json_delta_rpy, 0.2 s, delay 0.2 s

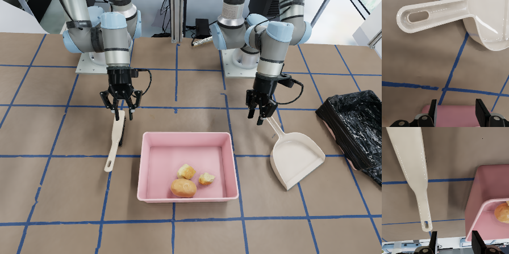R 474 -181 166, 71 5 -70, 0 100 7, 45. L 466 293 149, 49 -5 -87, 83 34 45, 50. Camera 874 2 792, -50 7 -86, 3 100 6

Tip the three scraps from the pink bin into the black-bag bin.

{"left": {"position": {"x": 8.6, "y": -21.7, "z": 0.9}, "rotation": {"roll": -10.5, "pitch": -1.0, "yaw": 14.0}, "grip": 0.57}}
